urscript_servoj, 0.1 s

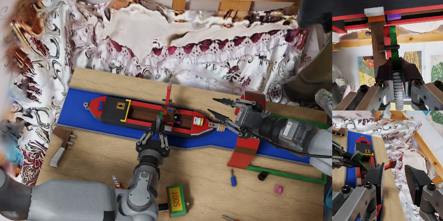R joints -123 -24 78 117 65 0 -9, 508 -49 412, 53 74 -41, 84 -38 39, 29. L joints -14 -47 89 -121 100 19 71, 528 89 249, 93 -14 -35, 16 99 3, 10. Camera 106 59 1290, 40 1 -92, 3 -100 0
servoj([-2.1473, -0.4245, 1.3617, 2.0505, 1.1323, -0.0027, -0.1541]) # right
rq_move(182) # right
servoj([-0.2412, -0.8178, 1.5474, -2.1077, 1.7404, 0.3245, 1.2361]) # left
rq_move(230) # left

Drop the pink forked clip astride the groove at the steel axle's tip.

servoj([-2.1784, -0.2559, 1.3339, 2.1484, 1.0714, 0.0596, -0.1125]) # right
rq_move(184) # right
rq_move(255) # left
